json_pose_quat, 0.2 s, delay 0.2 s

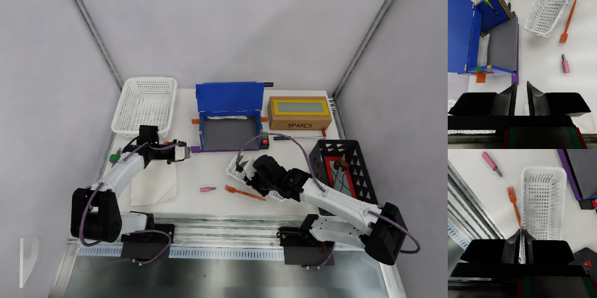R 167 -103 110, 36 47 -81, 86 -51 9, 7. L 290 162 137, 27 -83 -48, -91 -6 -41, 20. Camera -171 2 960, 51 2 -86, 3 -100 0
{"right": {"position": [0.167, -0.103, 0.110], "rotation": [0.114, -0.818, -0.483, -0.290], "gripper": 0.007}, "left": {"position": [0.290, 0.162, 0.137], "rotation": [0.190, 0.555, -0.658, 0.472], "gripper": 0.020}}

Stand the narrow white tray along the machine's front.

{"right": {"position": [0.203, -0.057, 0.105], "rotation": [0.194, -0.700, -0.620, -0.296], "gripper": 0.000}, "left": {"position": [0.290, 0.161, 0.137], "rotation": [0.191, 0.554, -0.658, 0.472]}}
